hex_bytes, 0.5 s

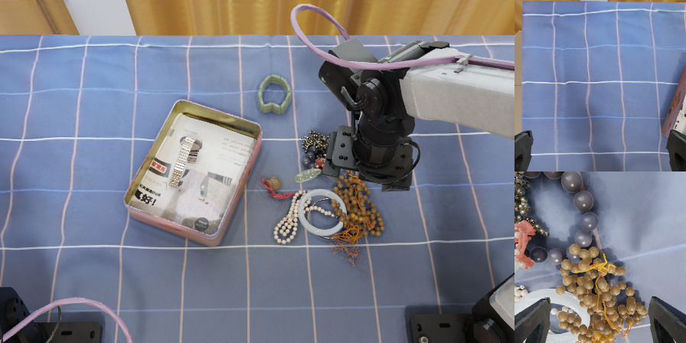R 156 668 321, 1 100 -2, 98 -1 -21, 67. L -363 414 358, -1 88 48, 100 0 1, 90. Camera 718, 0 89 45, 100 0 0

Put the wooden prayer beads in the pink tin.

8018038B88008008003D9800800800800800800000
